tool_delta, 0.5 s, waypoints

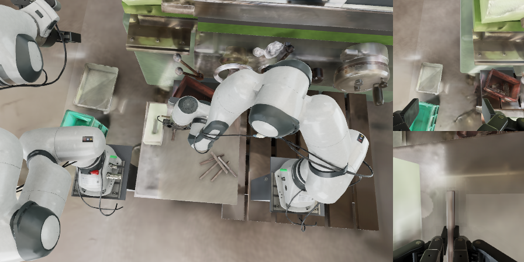R -92 1227 340, -20 98 3, 97 21 -12, 12. L -434 779 528, 4 88 48, 100 0 -8, 89. Camera 1242, 1 97 26, 100 -1 0

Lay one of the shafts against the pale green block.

R500500500500500500515
